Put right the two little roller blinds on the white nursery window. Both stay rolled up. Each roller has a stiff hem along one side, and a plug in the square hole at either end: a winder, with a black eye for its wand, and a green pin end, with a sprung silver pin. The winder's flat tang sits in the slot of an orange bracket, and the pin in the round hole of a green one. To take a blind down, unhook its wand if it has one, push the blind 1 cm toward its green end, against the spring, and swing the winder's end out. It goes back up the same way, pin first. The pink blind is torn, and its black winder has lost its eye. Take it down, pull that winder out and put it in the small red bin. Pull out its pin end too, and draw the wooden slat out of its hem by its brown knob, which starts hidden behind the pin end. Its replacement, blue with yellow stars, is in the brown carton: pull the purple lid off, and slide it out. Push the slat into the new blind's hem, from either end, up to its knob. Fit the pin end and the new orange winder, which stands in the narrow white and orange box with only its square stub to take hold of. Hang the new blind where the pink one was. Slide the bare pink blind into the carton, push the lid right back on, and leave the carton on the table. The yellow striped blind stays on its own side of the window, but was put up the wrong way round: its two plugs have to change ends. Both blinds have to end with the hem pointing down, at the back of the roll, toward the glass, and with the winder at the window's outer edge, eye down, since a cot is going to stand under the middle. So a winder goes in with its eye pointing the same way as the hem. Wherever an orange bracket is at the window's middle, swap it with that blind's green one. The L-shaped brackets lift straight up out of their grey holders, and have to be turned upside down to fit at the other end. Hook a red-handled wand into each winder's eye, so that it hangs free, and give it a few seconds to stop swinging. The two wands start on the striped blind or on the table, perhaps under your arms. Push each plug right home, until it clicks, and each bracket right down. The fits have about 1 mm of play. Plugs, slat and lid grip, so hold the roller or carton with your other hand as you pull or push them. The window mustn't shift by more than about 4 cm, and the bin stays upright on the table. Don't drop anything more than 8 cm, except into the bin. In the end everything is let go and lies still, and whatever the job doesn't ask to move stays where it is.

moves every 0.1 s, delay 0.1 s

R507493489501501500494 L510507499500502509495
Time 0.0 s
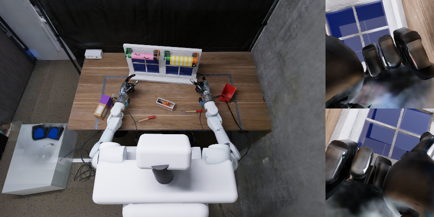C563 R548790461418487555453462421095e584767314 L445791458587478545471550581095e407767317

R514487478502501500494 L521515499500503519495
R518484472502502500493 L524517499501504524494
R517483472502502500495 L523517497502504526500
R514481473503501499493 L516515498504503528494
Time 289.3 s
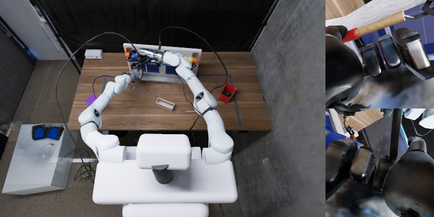C563 R444741457424558472544516412052e549724370 L434801485450551570579493561015e398736352

L500504498
L501496502501500500492
L501493503501500500491
L501494503
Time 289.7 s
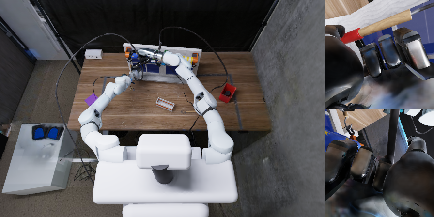C563 R444741457424558472544516412052e549724370 L433804484450552569579495561019e398736351

L500495502
L500498501
hold
L499497500500500500517
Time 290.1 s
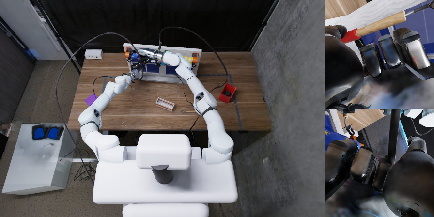C563 R444741457424558472544516412052e549724370 L433803484450552569579495561017e398736352

L498495500500500500517
L505491491500500500508
L513489483
L520487478
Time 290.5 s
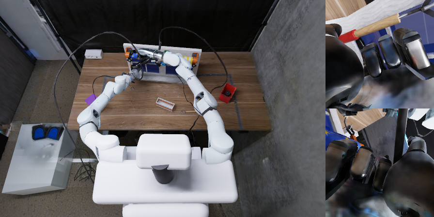C563 R444741457424558472544516412052e549723370 L434800482449552569578495562031e396735350

L520485477
R511496504501501491500 L514488484
R521492509503501483500 L510493490
R535484515507504478500 L505498492
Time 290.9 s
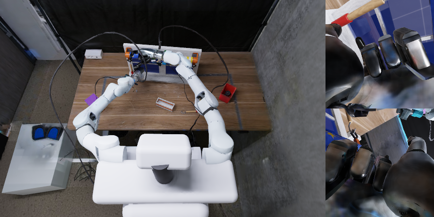C563 R447742458429565473545512411052e552722370 L441795475450552569579495561031e392735347

R543486516508506475500 L503500492
R551489516507508476500 L503501492
R552490515507510477500 L502502492
R556490515508512479500 L501502493
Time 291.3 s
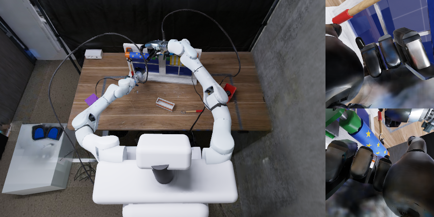C563 R463738464450585484540506409052e561715372 L442795473450552569579495561031e391735345

R556488512509513481500 L501502493500500499500
R557485510509514483500 L500502493
R556482507509514485500 L499503493
R555478503509515487500 L498503493
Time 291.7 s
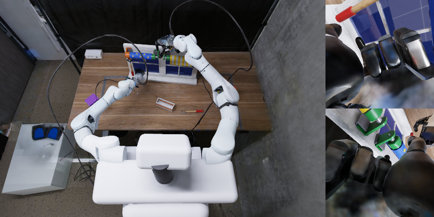C563 R491733470478598503521508403052e574709371 L442795470450552569579494561031e390735343

R555477500510516488500 L498503492
R555481496512517491500 L496504490
R556487492514518493500 L494505489
R541520491511513495500e529513483 L492504489
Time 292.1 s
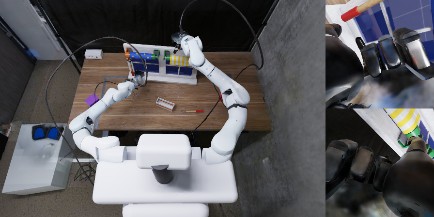C563 R515723471497597523498523403052e585708367 L441796466450552569579494561031e388735341

R524550491507507497500e522524482 L493503490
R512559495502503498500 L496502494
R504550500 L498501496
R501525501 L499500498
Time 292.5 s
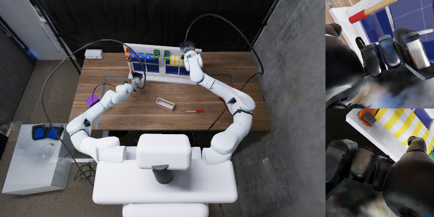C563 R525738469503595532489533406052e592715361 L438798463450552569579494561031e385735338

R502510500
hold
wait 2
R502506503
R502513505
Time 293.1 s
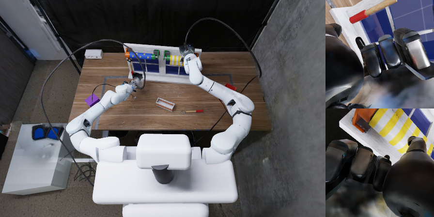C563 R525743470504595532489533406052e592718360 L438798463450552569579494561031e385735338

R501519505
R500520505
R500518504
R500515503
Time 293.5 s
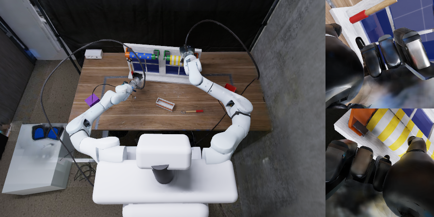C563 R525748473503594533489533406052e591720360 L438798463450552569579494561031e385735338

R499511501
R500509500
R498506500499500500486
R496504500499500500486
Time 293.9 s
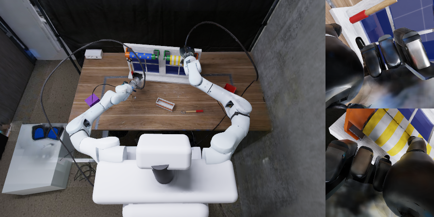C563 R526751474504594533489533406049e591722360 L438798463450552569579494561031e385735338

R497502500499500500471
R500500501500500500476
R500500500500500500477
R500500500500500500477
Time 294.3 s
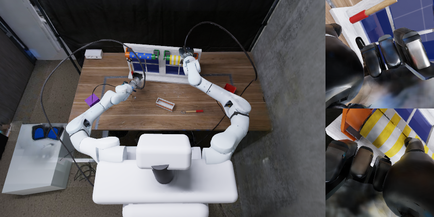C563 R525752473503595532489532406041e590722360 L438798463450552569579494561031e385735338

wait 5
R499499498498499501490
R499498497497498502490
R497498498498498501490
R493499499
R493499499
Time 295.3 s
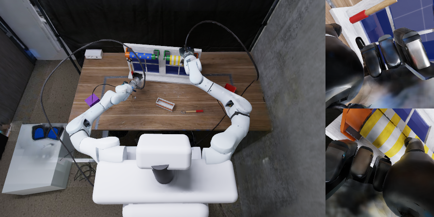C563 R525752473502596529489529405041e590721360 L438798463450552569579494561031e385735338

R492499499
R491499499
R492499499
R495499499
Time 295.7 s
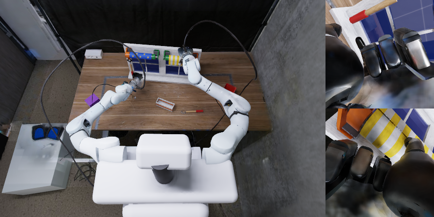C563 R523752473502596529489529405041e589721361 L438798463450552569579494561031e385735338

R496499499
R496499499
R496499499
R497499499
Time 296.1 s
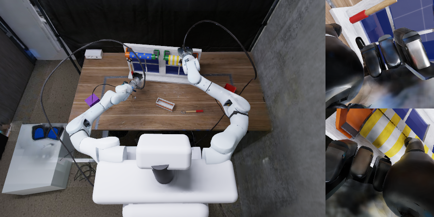C563 R522752473502596529490529405041e589721361 L438798463450552569579494561031e385735338

R498499499
R498499499
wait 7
R500501498500504499490
R500501497500507498490
R498501494500509499490
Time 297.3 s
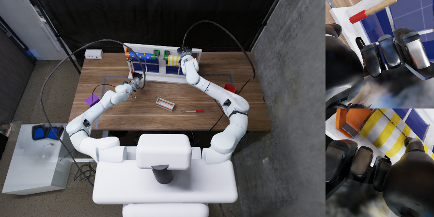C563 R522752472504596529487529405041e587721362 L438798463450552569579494561031e385735338

R500502493500510500490
R500502492501511500490
R500501491500511499490
R501501495500507499490
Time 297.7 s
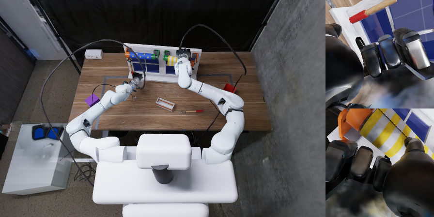C563 R521752469508596528473529408041e582720365 L438798463450552569579494561031e385735338

R505501498
R508501499
R510501499
R511501499
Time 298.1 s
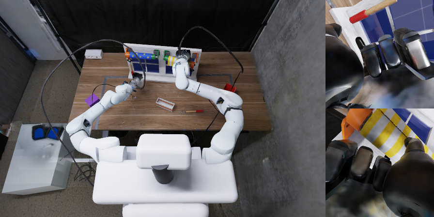C563 R522752467510595528470530409040e580719366 L438798463450552569579494561031e385735338

R511501499
R508501500
R505501501
R504501501
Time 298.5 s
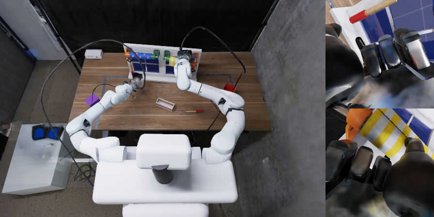C563 R524752467510595528470530409040e582719366 L438797463450552569579494561031e385735338

R504501501
R504501501
R503501501
R503501501
R503500501
R502500501
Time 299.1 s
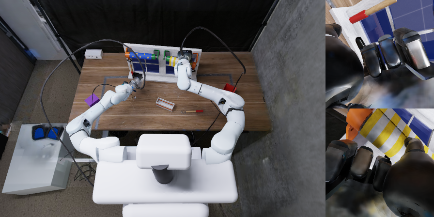C563 R524752467510596528470530409040e582719365 L438797463450552569579494561031e385735338

hold
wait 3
R512500496
R523500492
R523499489500500501490 L510506490496499494500
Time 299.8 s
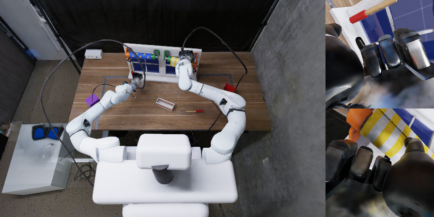C563 R528752466510596528470529409040e585719364 L438797463450552569579494561031e385735338

R513497488500498502490 L519511480491499487500
R505499487499497502490 L526512474489499482505
R503502488499496501490 L527510472488499480505
R498507489499495501490 L533506469487499478505
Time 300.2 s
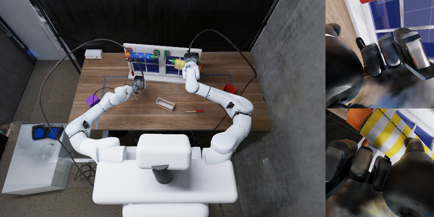C563 R533753461507596527471528408040e593720359 L447802454462571560576487564034e384736335

R497510490499494502490 L536502469487499477500
R493514491498493502490 L539497469487500476505
R492515492498493502490 L539493468487499475500
R488517493499491503490 L538486470487498474500
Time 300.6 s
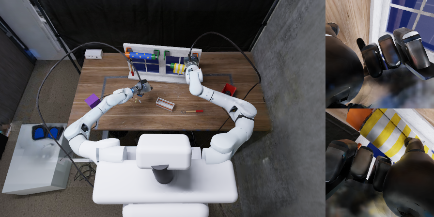C563 R531758457502597525479525405040e597723355 L463802440491590543568474569039e383737332

R486519493499491504490 L538482471487498473500
R484521491499491505490 L533474475488498472506
R481521491500490506490 L530470477488497472506
R479520490500490508490 L523465482488496472505
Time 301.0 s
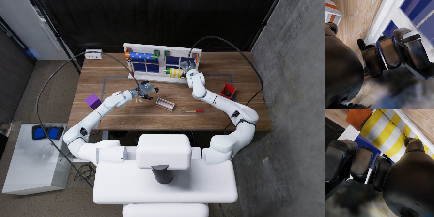C563 R524766454493597523490523403040e600728350 L479793428529593524553464577044e382739327

R478520488500490509490 L520462484489496472500
R477517486500490511490 L511458490490495472500
R477515485500490513490 L507456492489495471500
R479511484501491515490 L497456497490494471505
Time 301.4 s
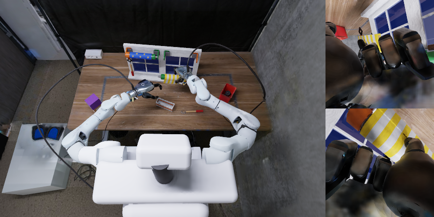C563 R514774449475595521502522403040e602734342 L486776422565575512530460587047e381741321

R481509484502492516490 L492456499491493471505
R483503483503493519490 L484460504490491472500
R486499482503494522490 L480462506490491472500
R496494484504496524490 L481471509492492474500
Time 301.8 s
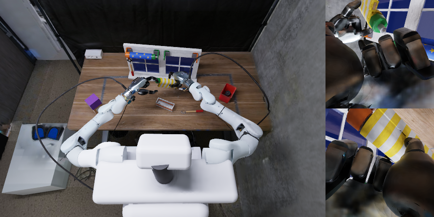C563 R505775442449583520507528404040e606739333 L482757423590543512503467594051e380744315

R504490486505498525490 L484479510493492476500
R514490491505501523490 L497494510494493483500
R520490494504503521490 L510503508496495489500
R517494497502502514490 L520506507498498495500
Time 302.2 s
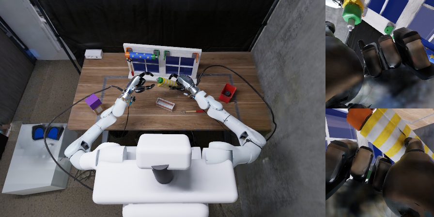C563 R506770437423559525497536407040e609743323 L478749427597516519485478596051e384749312

R511497498501501507490 L525507506e513512510
R504497499501501503490 L516503504
R501498500 L506502500
hold
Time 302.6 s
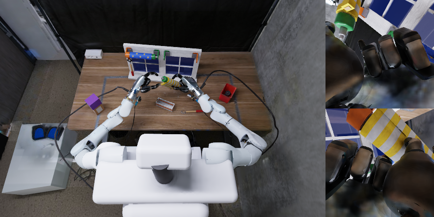C563 R510770437418551528492537408040e609744320 L485751429597514520483479596051e389754314

R500498500
R500498500
R499498500
R499498500
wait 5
L507502503499500499500
L514504505
L518504504
L518504505
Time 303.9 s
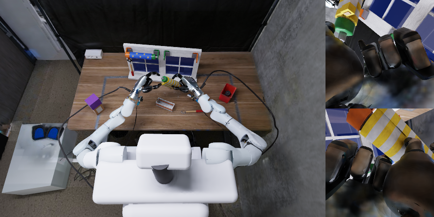C563 R510769437418550528492537408040e609744320 L488753430597513520483480596051e391756315

L515503504
L512501503
L508500502
L506500501
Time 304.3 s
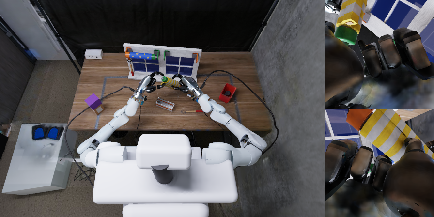C563 R510769437418550528492537408040e609744320 L494754431597513520483480597051e394758318

L504498501500500499483
L502496500500501499483
L501496500500501499469
L500498500500500500476
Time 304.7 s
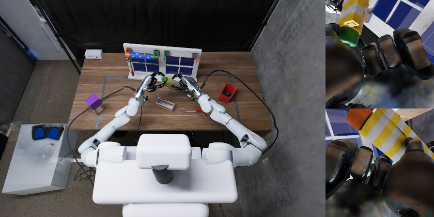C563 R510769437418550528492537408040e609744320 L495754432597513520483480597035e395759318

L500499500500500500479
L500499500500500500479
L500499500500500500479
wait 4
L493489496
L486479493
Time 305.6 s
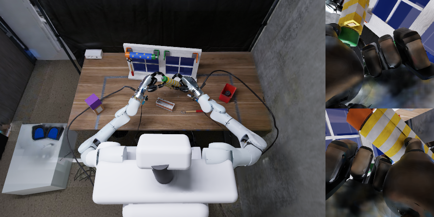C563 R510769437418550528492538408040e609744320 L495753431597513519483481597034e394758318

R503502501 L481473492
R504503502 L481472492
R506500502 L474473489504500503490
R509498503500499501490 L466471486507501506490
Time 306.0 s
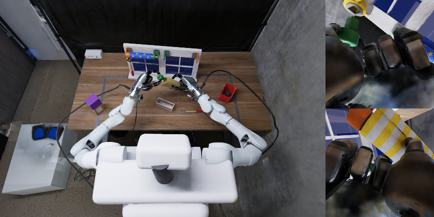C563 R510769437418550528492537408040e610743320 L487744428597514519483480597034e387752314

R513497503 L481481477513505514490
R516497504 L501493468518509522490
R515497504 L514511466517512525490
R513497503 L516521470516511526490
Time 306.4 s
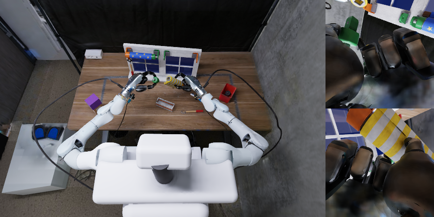C563 R515768438417550527492537408040e611742319 L482739418593533515500459591034e377740312

R512497502 L513533475515510527490
R513497502 L511539477514510527490
R513499501 L504546483513509527490e500498503
R513499501 L499549487513508528490e501502502
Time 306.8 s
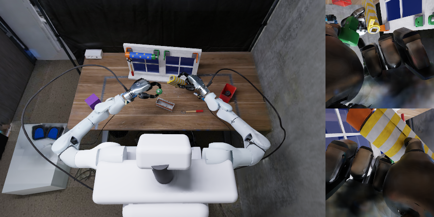C563 R520768439418550527492537408040e612740319 L487755408575565514532446578034e374733313

R513500500 L489550497513506528490
R513500500 L484550501513506528490
R513500500 L477550506513505528490
R513500500 L472549509512504527490
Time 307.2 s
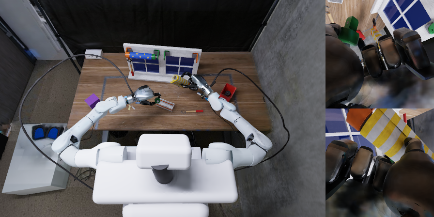C563 R525767439418550527492538408040e613738318 L482776407543587524561452563034e374733315

R513501499 L467545514511502526490e502504503
R513501499 L464542517511501526490e504507503
R513501499 L461536522511501525490
R514501499 L460533525511500525490
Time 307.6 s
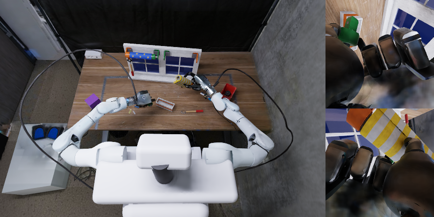C563 R531768439418550527492537408040e615737317 L467795413508591540579470553034e375733316

R516501498 L459530527511499525490
R517502497 L459528527511499524490
R522503496 L471529529511498522490
R526504495500501499490 L484532529511498520490
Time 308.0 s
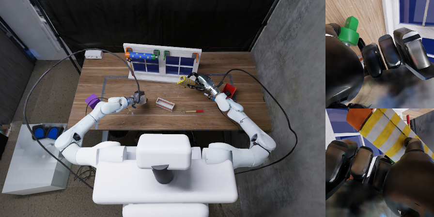C563 R537768438417550527492537408040e616735316 L449807426474579556586492551034e377736319

R518503498 L498532514506500510490
R505500499e499504496 L502531502
R499498499e498507497 L500522498
L500514498
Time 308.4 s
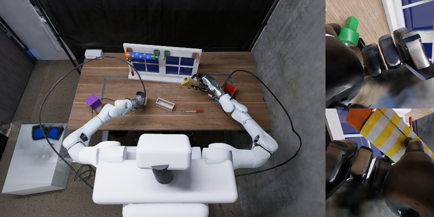C563 R542769437418551528492537408040e617734315 L447818432464570562586499551034e382742321

L500508499
L501505499
L501503499
L501502500
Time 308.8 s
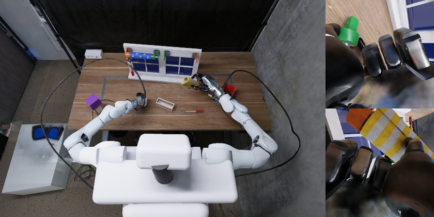C563 R543769437418550528492537408040e617735314 L447821432464570562586499552034e382743321

L501502500500500500514
hold
hold
L500501499500500500492
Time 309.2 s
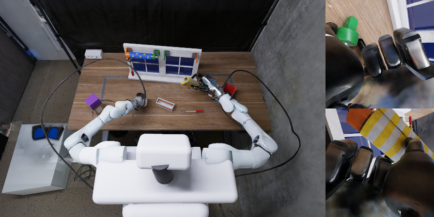C563 R543769437418550528492538408040e617735314 L447821432464570562586499552042e382744321

L500501499500500500491
hold
hold
hold
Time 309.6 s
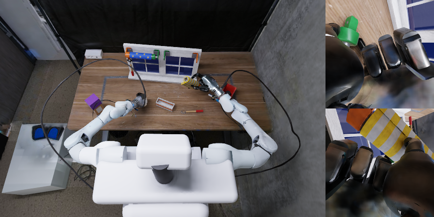C563 R543769437418550528492538408040e616735314 L447821431464570562586499552036e382744321

hold
L499499501500500500518
L499497502500500500518
L499497502500500500508
L499498502
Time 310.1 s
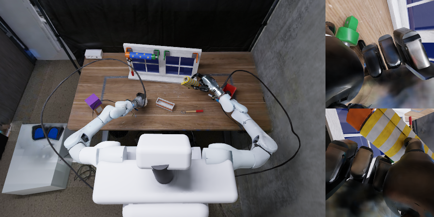C563 R543769437418550528492538408040e616735314 L447821432464570562586499551050e382743321

L499499501
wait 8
L500487500
L500475500
L501467503
L501467503
